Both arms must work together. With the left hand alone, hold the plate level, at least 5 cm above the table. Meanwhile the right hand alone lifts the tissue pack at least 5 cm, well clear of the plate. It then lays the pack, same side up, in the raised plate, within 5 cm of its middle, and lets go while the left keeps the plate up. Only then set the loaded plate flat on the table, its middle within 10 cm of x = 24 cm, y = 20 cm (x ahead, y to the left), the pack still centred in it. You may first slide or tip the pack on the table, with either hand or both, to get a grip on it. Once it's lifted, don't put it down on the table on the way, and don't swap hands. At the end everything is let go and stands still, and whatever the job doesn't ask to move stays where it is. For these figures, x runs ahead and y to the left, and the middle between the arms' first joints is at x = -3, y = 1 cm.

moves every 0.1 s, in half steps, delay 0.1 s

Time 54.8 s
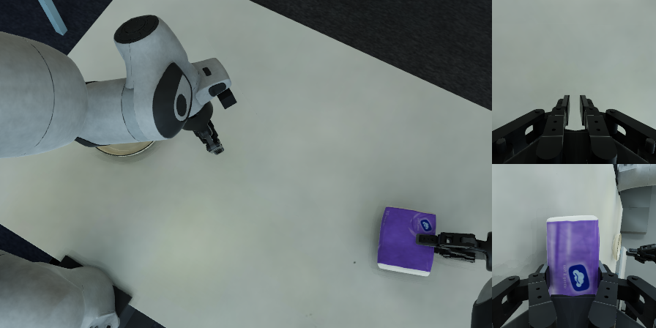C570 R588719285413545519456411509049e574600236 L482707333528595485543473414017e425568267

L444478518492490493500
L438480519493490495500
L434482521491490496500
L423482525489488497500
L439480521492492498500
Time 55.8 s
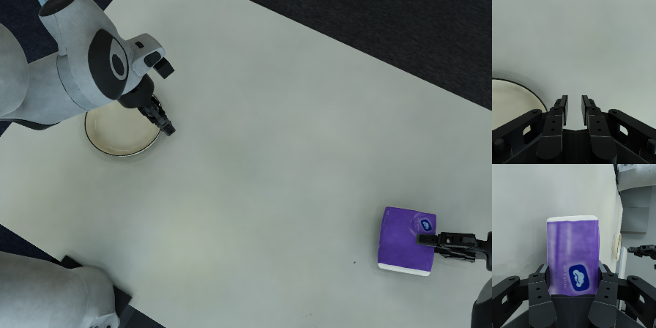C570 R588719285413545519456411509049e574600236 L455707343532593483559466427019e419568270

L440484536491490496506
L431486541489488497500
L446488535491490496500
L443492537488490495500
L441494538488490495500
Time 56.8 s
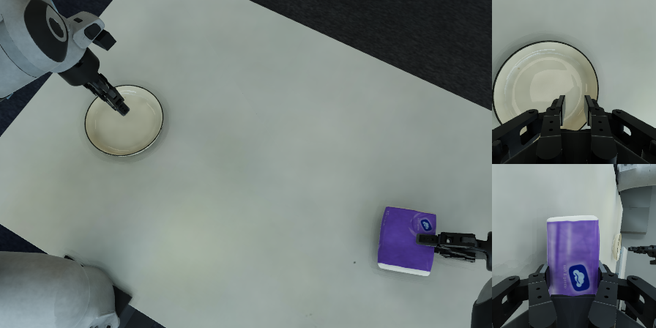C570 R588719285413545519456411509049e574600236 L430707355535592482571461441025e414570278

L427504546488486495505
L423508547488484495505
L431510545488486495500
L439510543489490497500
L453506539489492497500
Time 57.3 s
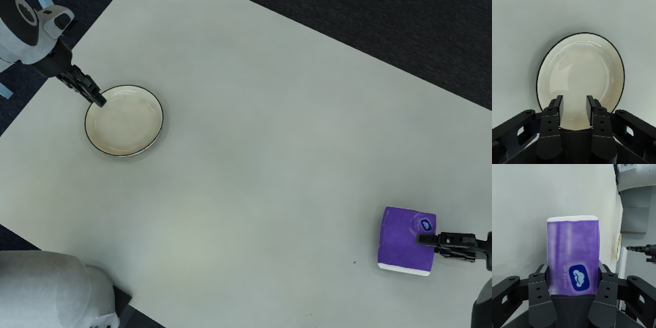C570 R588719285413545519456411509049e574600236 L415710361537591482577459451030e411573286

L464502535491494496500
L473498530493494495500
L479496525493494495500
L488492520495496496500
L491490518495498496500
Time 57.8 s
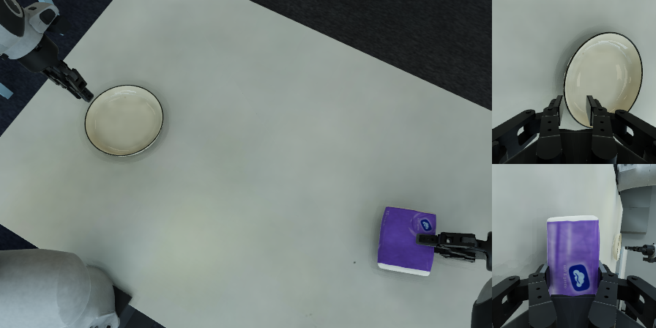C570 R588719285413545519456411509049e574600236 L407714365538590481579457456030e409576293

L493488517495498496500
L491488518495498496500
L489488517495496496500
L489488517495496496500
L494486514495498496500
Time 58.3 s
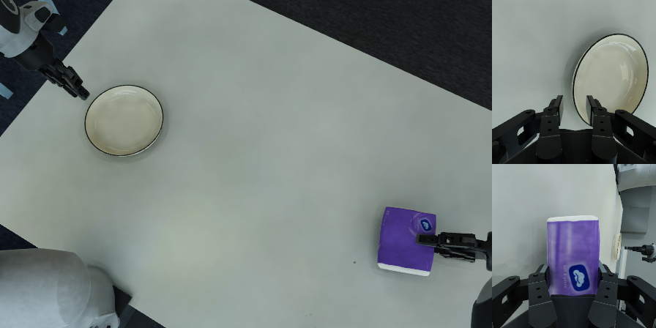C570 R588719285413545519456411509049e574600236 L404715367538590481580457458030e408577295

L499486512495500496500
L505484509495500496500
L506484508497500495500
L506482508497500495500
L506482508497500495500
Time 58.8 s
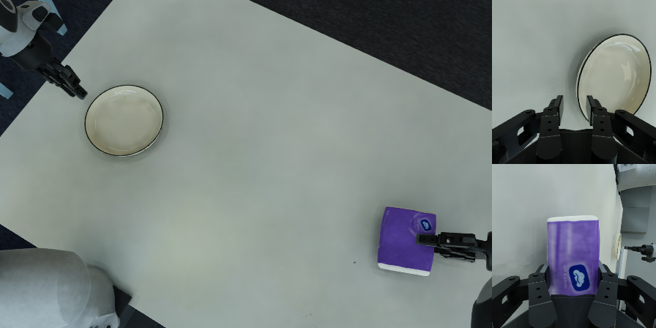C570 R588719285413545519456411509049e574600236 L403715367538590480580457459030e408578296

L506484508
L504490507
L504496503
hold
hold
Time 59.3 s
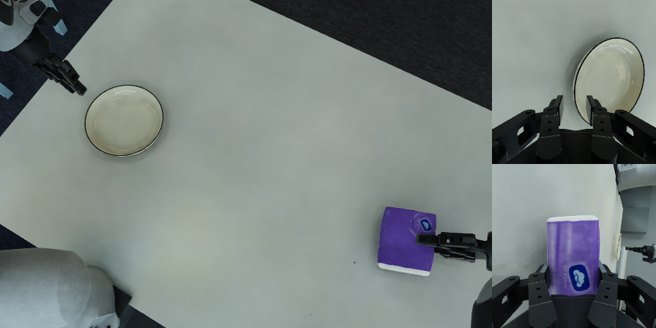C570 R588719285413545519456411510048e574600236 L403713368540589479579455459030e407578296

hold
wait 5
L507516496
L514532493
L523550488
L527564486
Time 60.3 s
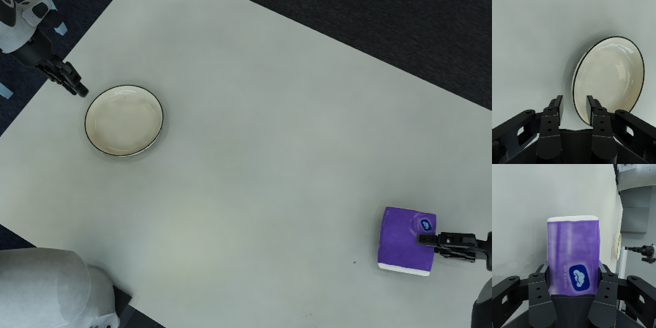C570 R588719285413545519456411510048e574600236 L404714367540589478579454460030e407579297

L527568488
L526566489
L522558491505502502500
L519550492507502501500
L512534496507502501470
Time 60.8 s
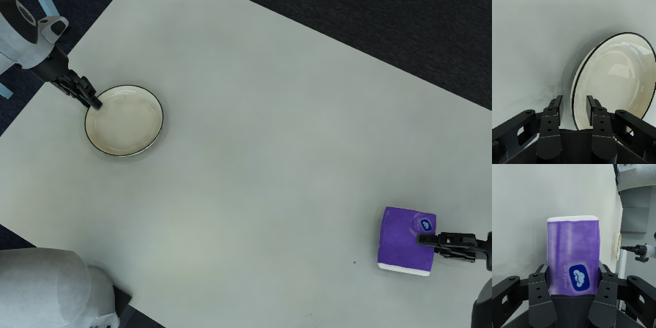C570 R588719285413545519456411509048e574600236 L409725365541588476579453461030e408582302

L506520499507502501470
L503510501507502501474
L502506504507502501483
L502504504507502501491
L502504504508502502491
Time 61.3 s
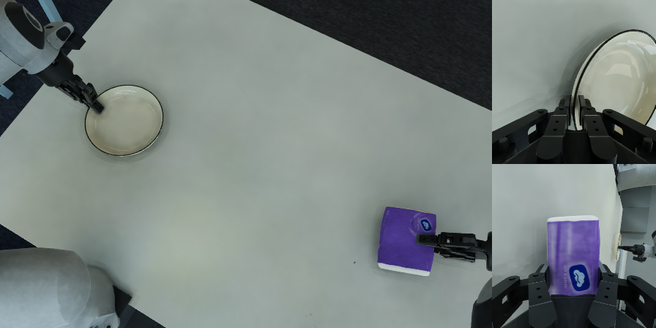C570 R588719285413545519456411509048e574600236 L410728364541588476579453461009e408583304

L501504502506500503491
L500504500506500503491
L498504501
L497504499
L497504499
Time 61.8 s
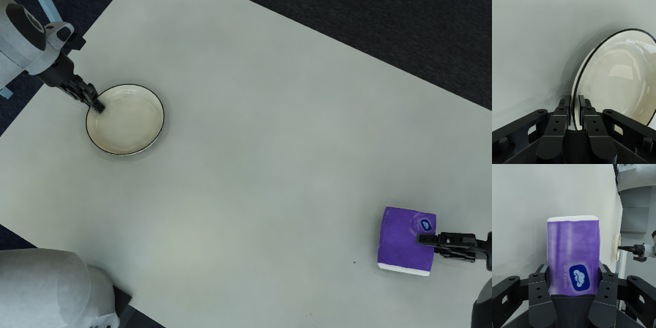C570 R588719285413545519456411509048e574600236 L411728365541589479579454459009e408582303

L497504499
L497504499
L498486496
L500466496
L505438488
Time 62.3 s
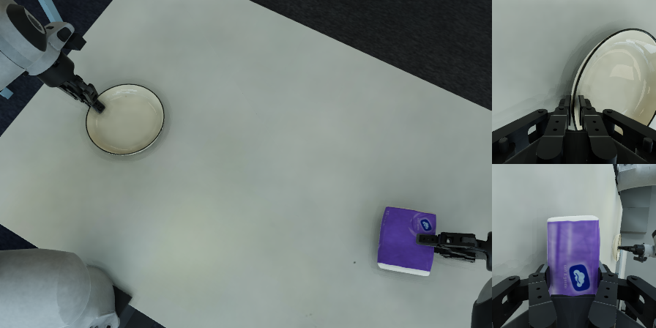C570 R588719285413545519456411509048e574600236 L411727365540589479579455459009e409582302

L511412483
L508420480
R496486500 L516410467493500499492
R489472501499502498490 L525404453490500498492
R488466502 L526410450490500498492
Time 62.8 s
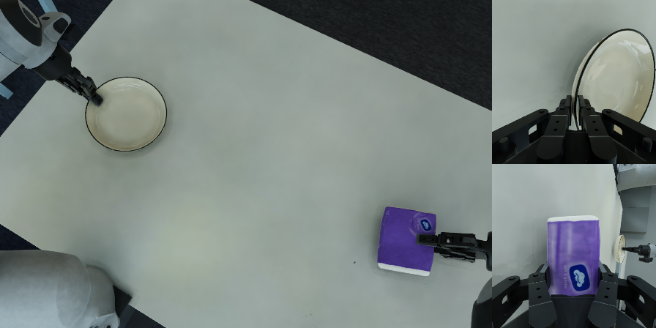C570 R588719285413545519456411510048e574600236 L413719365540590483580457458008e410577295

R475442504 L539420436491500500492
R463420504499504498490 L549432422491500500492
R458414502 L551442416491500500492
R450402499 L557454411491500500492
R445396499501506497490 L560462412494500501492
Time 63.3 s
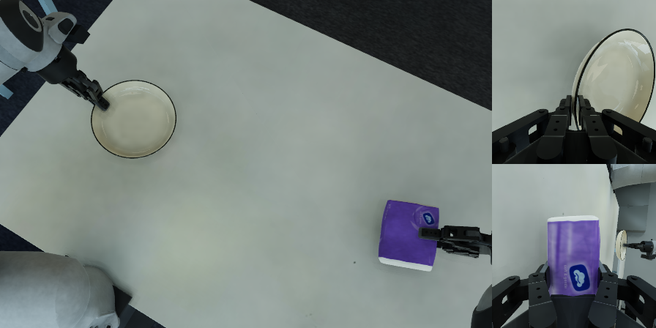C570 R586711287413545520456411511048e571595234 L420711356540590482580456458008e412572284

R443396499501506497490 L560468416
R436396498501506497490 L563472419
R429396499501506497490 L566474420
R428402500501506497490 L566474424
R416410504501508497490 L566474424
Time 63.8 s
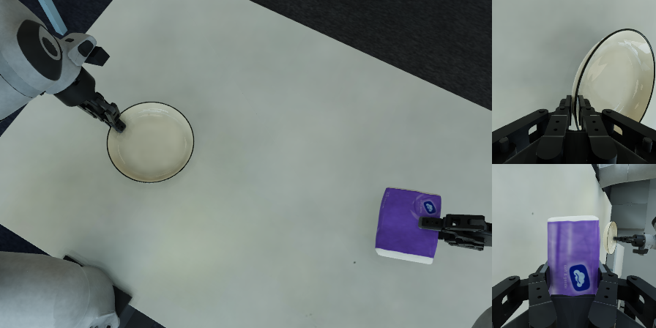C570 R580694289414546521456411512048e562584227 L431710343539590480579456458008e414568273

R407418504501508497490 L567474426498494501492
R401428505501510497490 L565474427
R392446505503510496490 L560474434
R387464508502510495490 L554474440
R384476507502510495490 L549474447
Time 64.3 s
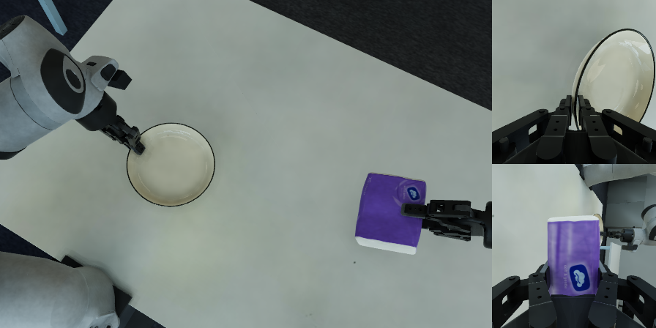C570 R567681291413545522457411513048e551576220 L443709330538590480580457459008e415567262

R382488508502510495490 L541476458
R382496508502510495490 L534476466
R384500507501512493490 L529478473
R412502501501510493490 L522478482
R414500500502510492490 L517480489
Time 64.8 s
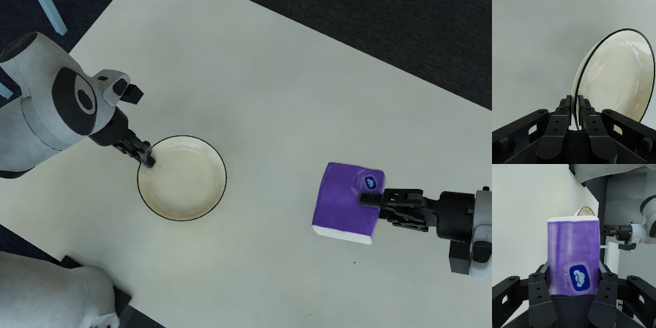C570 R548679295414545523457411514048e542571214 L448709323538590480580457459008e415566255

R412500501502510492490 L512480493
R402500502503512494490 L510480497
R420502499502510495490 L511480499
R415502498501508493490 L511482499
R413502498501510493490 L510482497
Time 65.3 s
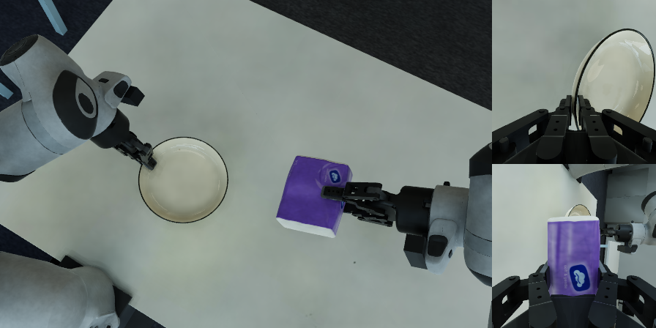C570 R533679297415546525457411514048e535569210 L449708323538590481581457459008e415566254

R403504501501510493490 L509486495
R424504497501508493490 L506490494
R420504495501508493490 L503494496
R419504497501510493490
R410504500501512493490
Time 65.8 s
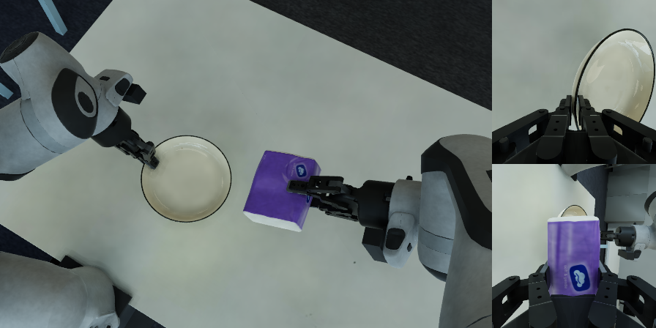C570 R519679300415546526457411515048e530568207 L451706322539590481581456460008e415567251

R426504494501510493490 L496502502
R425506495501508493490 L495502503
R424504497501508493490 L495502503
R415506502501510493490 L496502502
R433508497501508493490
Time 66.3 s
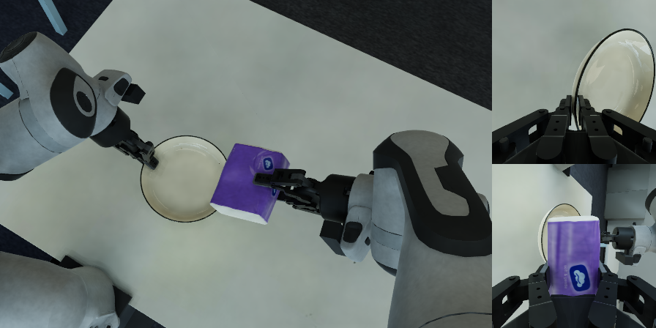C570 R505679303416546528457411516048e526567205 L450706322540590481581456461008e415567251

R429508499500508491490
R429508503501510493490
R427508507501510493490 Le511500499
R441508500501508493490 Le512500501
R450510499500508491490
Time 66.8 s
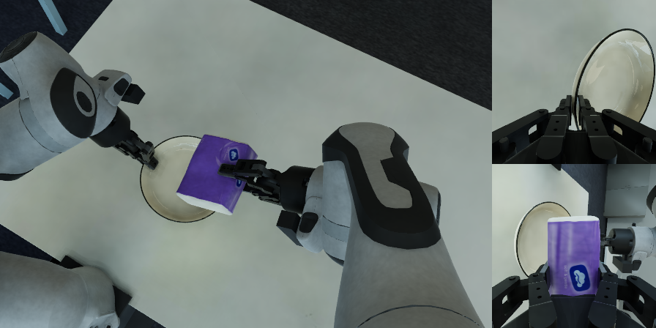C570 R490679307416546529457411517048e523567205 L450706322539590480581456461008e415567251

R461508503500508491490
R466508504501508493490 L502500504
R469506505501508493490 L504500503
R476506506501508493490 L503500501
R484508504499508494490 L504502500
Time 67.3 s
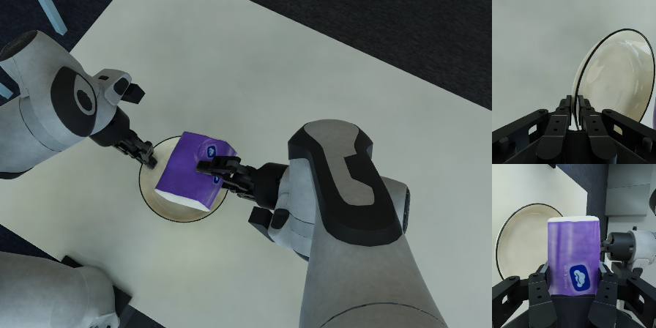C570 R481679308417547530456412517048e521567205 L450706322539590480581457460008e416567251

R488508504499506494490
R489510506499506494490
R488510507501506493490
R486512507501506493490
R487514505499506494490
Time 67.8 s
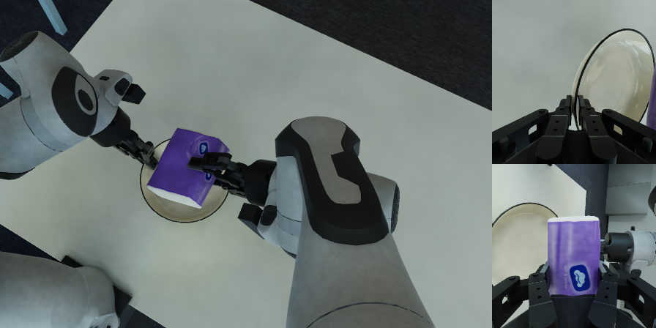C570 R478679309417547531456412518048e520567205 L450706322539590480580456460008e416567252

R492514502499506494490
R498514501499506494490
R503514501499506494490
R504514500499506494490
R504514500500506496490
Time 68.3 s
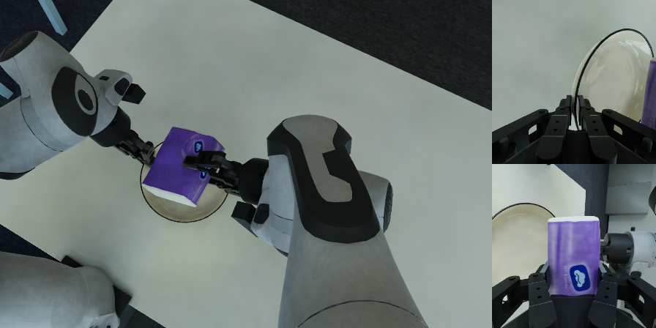C570 R476679310418548531456412518048e520567205 L450706322539590480581456460008e416567252

R504512498
R503508496
R504506495
R504502495
R504500495
